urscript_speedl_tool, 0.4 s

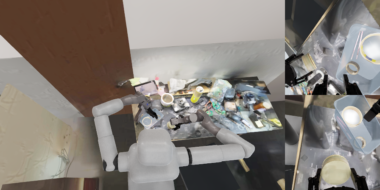R 221 1241 401, -54 84 5, -15 -16 97, 63. L 76 1211 458, 50 82 -28, -65 58 49, 33. Camera 1344, -2 87 48, 100 2 0

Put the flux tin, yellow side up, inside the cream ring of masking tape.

speedl(in_tool([0.031, 0.006, -0.006, -0.13, 0.39, 0.03]), a=5) # right
rq_move(63) # right
speedl(in_tool([0.011, -0.014, -0.001, 0.36, -0.13, -0.07]), a=5) # left
rq_move(113) # left
